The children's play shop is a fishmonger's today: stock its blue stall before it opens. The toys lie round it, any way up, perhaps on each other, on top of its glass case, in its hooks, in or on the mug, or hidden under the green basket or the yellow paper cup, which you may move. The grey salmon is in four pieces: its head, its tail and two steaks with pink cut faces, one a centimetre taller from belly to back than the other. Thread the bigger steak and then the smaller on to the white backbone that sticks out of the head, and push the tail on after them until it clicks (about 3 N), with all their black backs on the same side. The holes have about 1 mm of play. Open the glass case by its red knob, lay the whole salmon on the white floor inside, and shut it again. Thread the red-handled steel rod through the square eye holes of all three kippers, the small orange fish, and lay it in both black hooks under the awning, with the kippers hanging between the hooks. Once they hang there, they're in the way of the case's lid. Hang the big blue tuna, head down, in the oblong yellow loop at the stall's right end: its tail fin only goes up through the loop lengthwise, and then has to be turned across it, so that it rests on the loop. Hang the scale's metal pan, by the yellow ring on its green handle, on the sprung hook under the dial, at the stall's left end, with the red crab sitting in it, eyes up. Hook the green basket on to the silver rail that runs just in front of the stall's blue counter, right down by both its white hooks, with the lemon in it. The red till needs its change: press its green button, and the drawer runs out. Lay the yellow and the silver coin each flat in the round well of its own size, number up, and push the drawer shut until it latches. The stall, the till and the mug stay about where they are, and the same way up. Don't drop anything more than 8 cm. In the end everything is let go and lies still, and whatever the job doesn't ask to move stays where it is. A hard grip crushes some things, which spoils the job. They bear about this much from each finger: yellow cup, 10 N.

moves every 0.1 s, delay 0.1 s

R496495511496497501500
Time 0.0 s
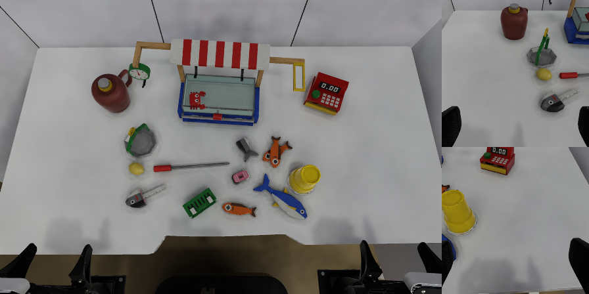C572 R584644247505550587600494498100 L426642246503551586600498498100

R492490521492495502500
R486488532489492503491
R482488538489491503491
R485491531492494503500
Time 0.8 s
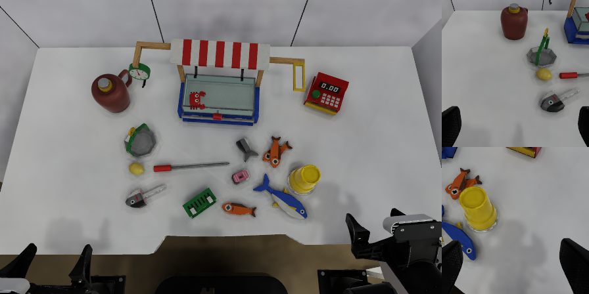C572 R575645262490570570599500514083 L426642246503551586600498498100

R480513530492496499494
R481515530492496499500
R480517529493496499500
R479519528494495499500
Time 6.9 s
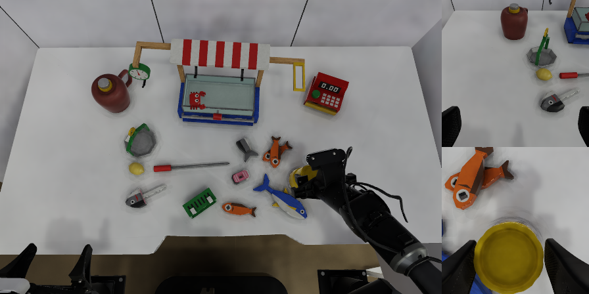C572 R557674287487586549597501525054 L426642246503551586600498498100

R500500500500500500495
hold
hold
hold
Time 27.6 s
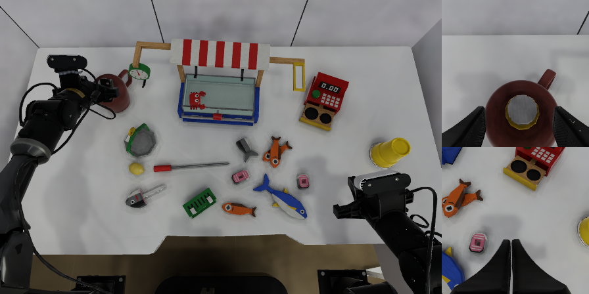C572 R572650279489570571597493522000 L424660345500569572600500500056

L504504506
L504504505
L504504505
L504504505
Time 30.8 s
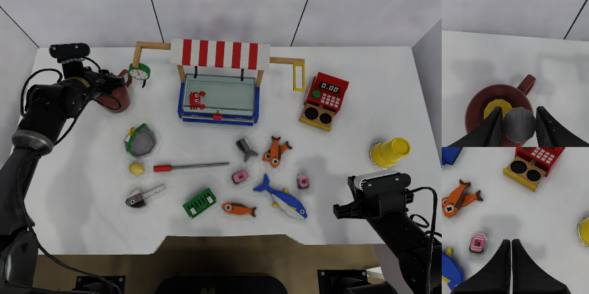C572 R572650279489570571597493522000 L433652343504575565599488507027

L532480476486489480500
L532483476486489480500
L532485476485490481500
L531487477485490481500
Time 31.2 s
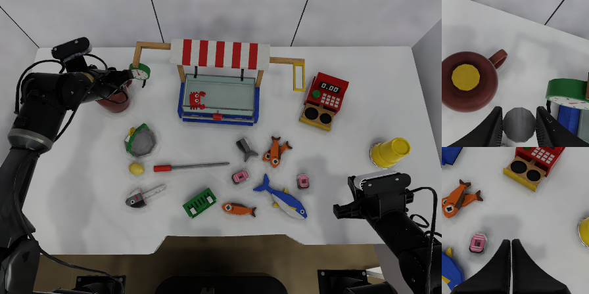C572 R572650279489570571597493522000 L443647336513583555593470523027

L531489477485490481500
R496498513503503504500 L532492478485490481500
R493495527506506509500 L532494479485491481500
R487495538510509514508 L532497480484491481500
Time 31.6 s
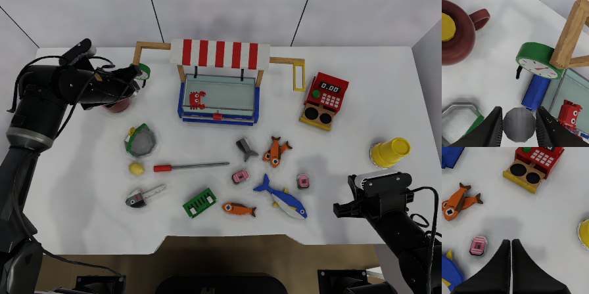C572 R571649281489568572598494520000 L452644330523586545583458536027

R483499543510509516508 L532500481484491481500
R486500531508506512507 L523501487488494487500
R483506526507504514511 L523503488488494487500
R479514526506502516511 L526505488487494486500
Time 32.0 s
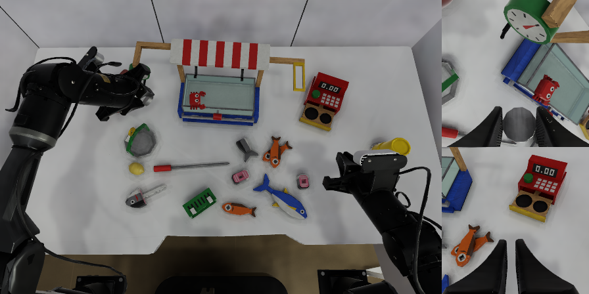C572 R566647294486557581599510510011 L461643325536586536570450551027

R471516525506501520515 L531507486485493483500
R467518523505499522510 L534509484483492482500
R464519516503498523514 L534513482481493482500
R463518511502497524510 L533515481480493482500
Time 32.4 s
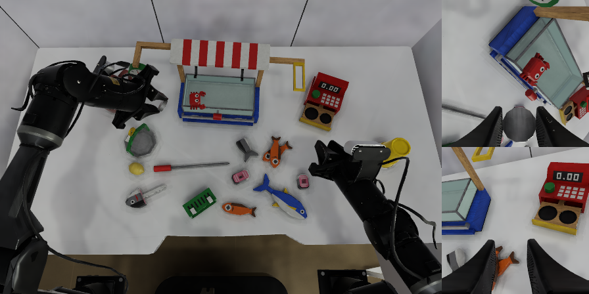C572 R557652302475547585594532511030 L471645321549583527554447565027

R462518506500495524513 L533517482480493483500
R461518502499493523508 L533517483481493483500
R460517498497492523509 L534517485481493483500
R459517496496492522506 L534517486482492482500
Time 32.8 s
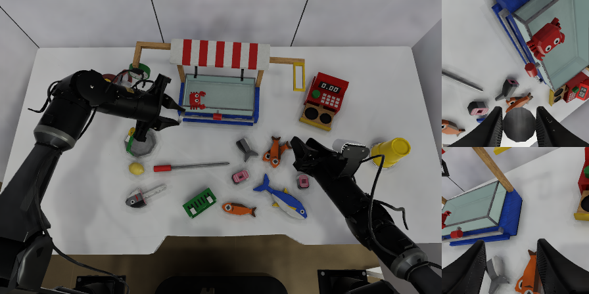C572 R545656304460537584581557514045 L481650315562577516539453579027

R460516493495491522500 L533518487482492482500
R461515492494491522500 L533519487482492482500
R462514490492490521500 L533520487481492483500
R461514489491490521500 L534521487481492483500
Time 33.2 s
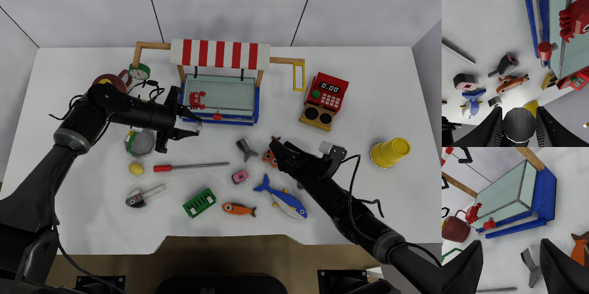C572 R533659303445529578563576516048 L491656311574566509523463590027

R463514489491490519500 L532520487482492484500
R468512490492491517500 L528518488485493486500
R473510491493493514500 L523515490488495488500
R478508492494494511500 L519512492490496490500
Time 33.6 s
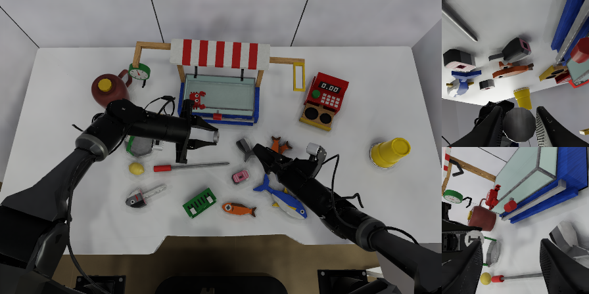C572 R523662300433523571545588514048 L500662307583556505509477597027

R481506493495495508500 L516510494492497491500
R485505495496495506500 L513509495494498493500
R487504496496496505500 L511507496495498494500
R488504496497496504500 L509506496496498495500
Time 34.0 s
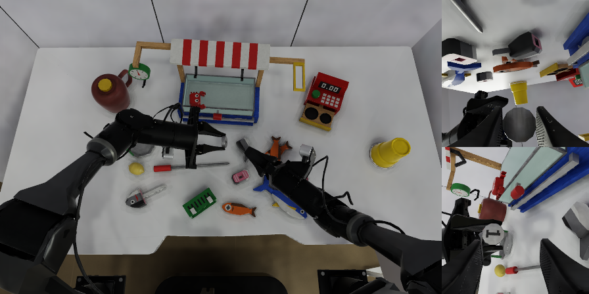C572 R519663299429521568537592511048 L504665305586550505504484599027

R488504496497496504500 L509506496496499495500
R488504497497496504500 L509506496496499495500
R488504497497496504500 L508507495495499496500
R491504497498497502500 L506504496497500497500
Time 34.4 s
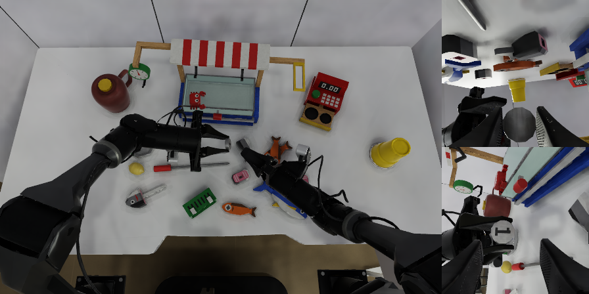C572 R516664299427519566532594508048 L507667304588547505501487599027

R494504497 L504503498498500497500
R495503497 L503501499
R496503498 L502501499
R496503498 L502501499
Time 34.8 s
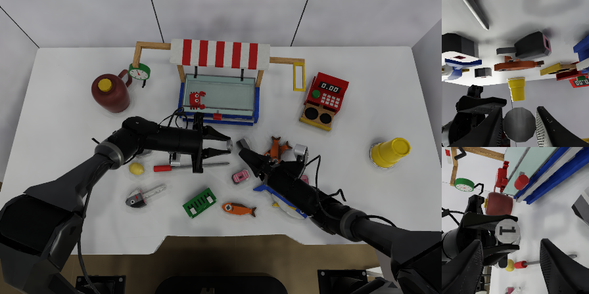C572 R516664298426519565531595508048 L507668304589546506500488599027

R497503498 L502501499
R497502498 L501500498
R498501499 L501500498
L501499498
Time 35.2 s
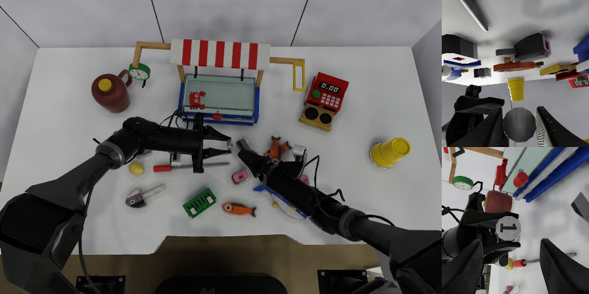C572 R515664298426519564531595508048 L507668304589545506500489599027

hold
hold
hold
hold
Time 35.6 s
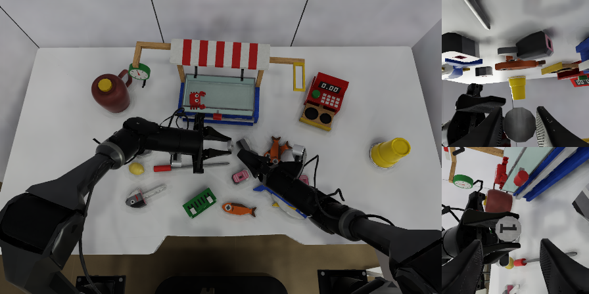C572 R515664298425519564531595508048 L508668304589545505500489599027

hold
R494501506501501501500
R490500511502501502500
R491499510
R493498511502502501500
R493499510
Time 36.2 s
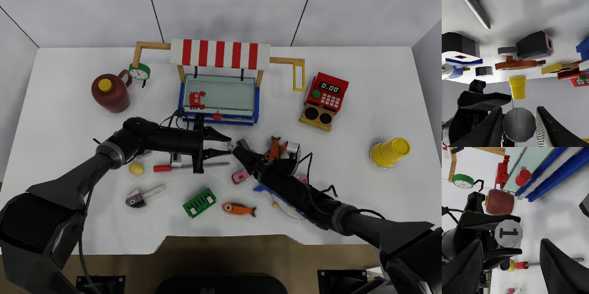C572 R511665300425517564530595509048 L508668304589545505500489599027

R493500510502501501500
R494501509
R497501506
R497500506
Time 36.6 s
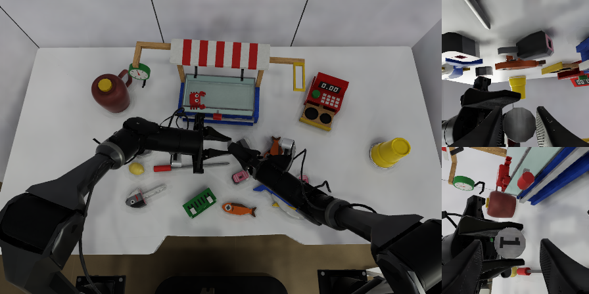C572 R509666303425516564529595510048 L508668304589545505500489599027

R496500507
R495500507
R496500506
R498500504
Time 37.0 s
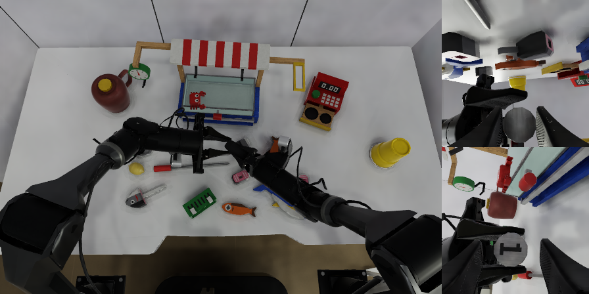C572 R507666304425516564528595510048 L508668304589545505500489599027

R500500503
R501500502
R502501502
R502501502500502499495
R502501502500502499495
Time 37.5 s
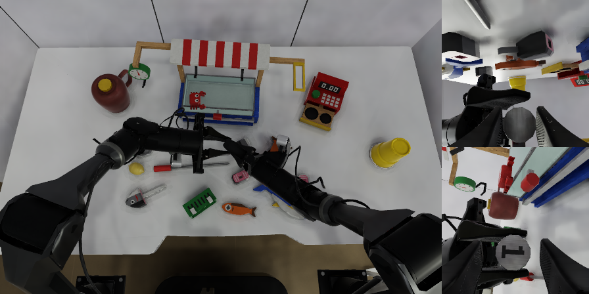C572 R507665305425515564528595511046 L508668304589545505500489599027

R502501502500501499490
R501501501500501499490
R501501500500500499490
R500500500500500500490
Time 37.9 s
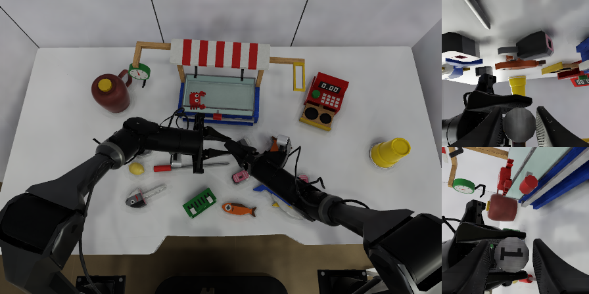C572 R507666305426516565529595510032 L508668304589545505500489599027

R500500500500500500490
R500500499500500500490
R500500500500500500495
R501500500500500500495
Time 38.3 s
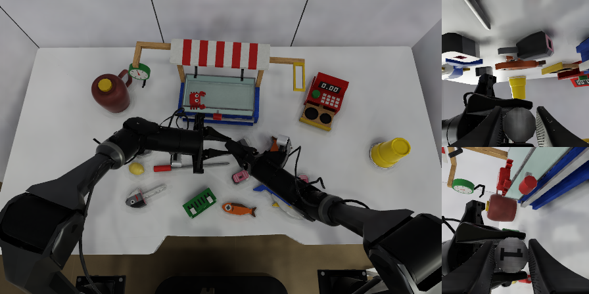C572 R507666305426516565529595510028 L508668304589545505500489599027

R500500500500500500495
R500500500500500500505
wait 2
L500499500500500500514
L500500500500500500512
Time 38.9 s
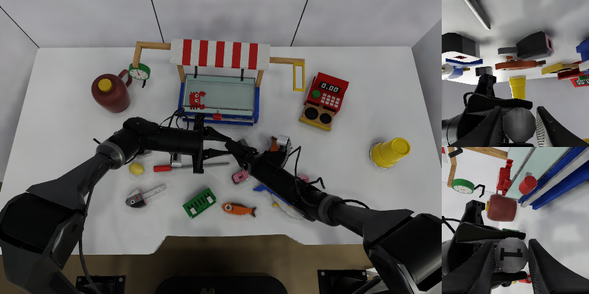C572 R507666305426516565529595510028 L508668304589545505500489599031

L500500500500500500507
hold
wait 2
L487494500
L475488500
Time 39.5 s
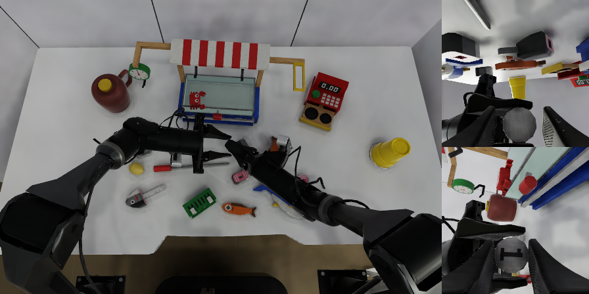C572 R507666305426516565529595510028 L507668304589545504500489599038

L464485496503501504500
L457485494506502507500
L468491493506502507500
L469493490508503510500
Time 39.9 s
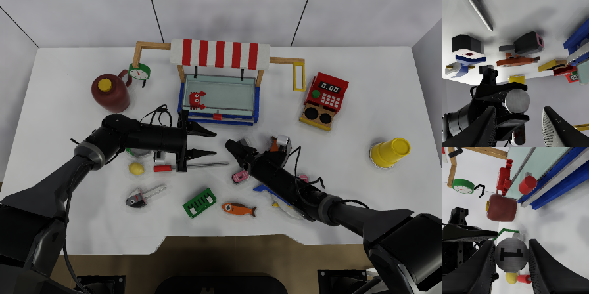C572 R507666305426516565529595510028 L496662303587548506502484599038

L465493487511504514500
L471495490510503512500
L470496489511503514500
L467497488512504516500
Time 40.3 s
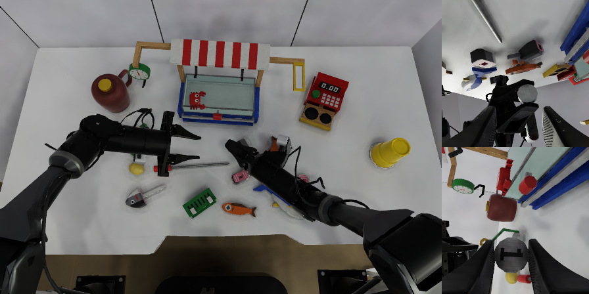C572 R507666305426516565529595510028 L487659299582557508509474596038

R506501509499501492500 L462496487515504519500
R513502518498503485500 L460495488517504520500
R521501524498504479500 L461496489517504520500
R525500526498505477500 L463496490518504520500
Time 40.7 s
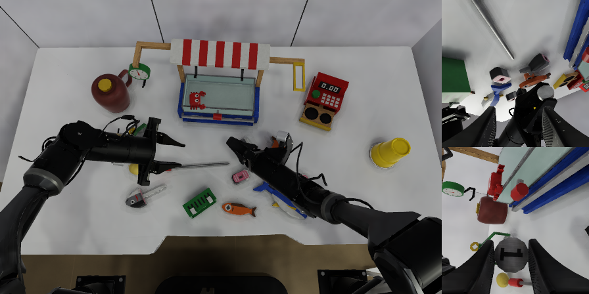C572 R510667309430526566541591507028 L476657294570571514522461590038

R530502524498505477500 L465496491518504520500
R533503523499506477500 L466496491518504520500
R536504521499506477500 L467495492519504519500
R538503521498507477500 L469495492519505519500
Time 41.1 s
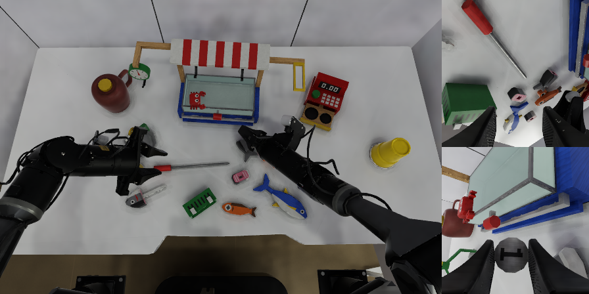C572 R519669317443545569563578502028 L466654289555580523536452580038

R541503520497507477500 L470495493519506519500
R544504519497507477500 L471494494519506519500
R532502513498505484500 L479496497514504514500
R532502511498505485500 L480496498514504513500
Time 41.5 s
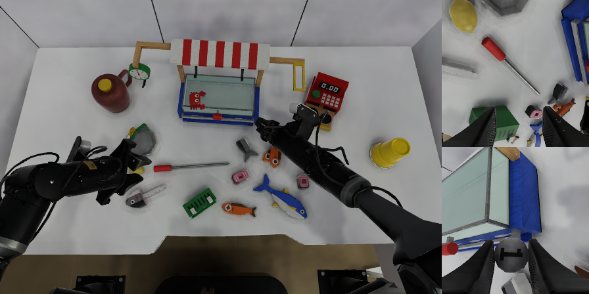C572 R532672323460559570580560495028 L458653286541584534550447569038

R536502512498506484500 L478495497515504514500
R531500511498505487500 L482495498513504512500
R535502511497506486500 L480495498514504513500
R538505510496507484500 L479495498516505514500
